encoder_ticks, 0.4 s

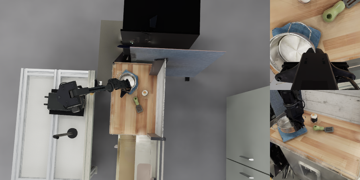R joints 20 3 32 -1 52 34, 256 88 45, 0 0 -100, -26 -97 0, 5. Camera 323 -82 1464, -1 12 -99, 100 7 0
2275,2085,2415,2037,2642,2437,5

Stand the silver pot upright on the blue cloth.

2282,2117,2421,2037,2606,2438,0
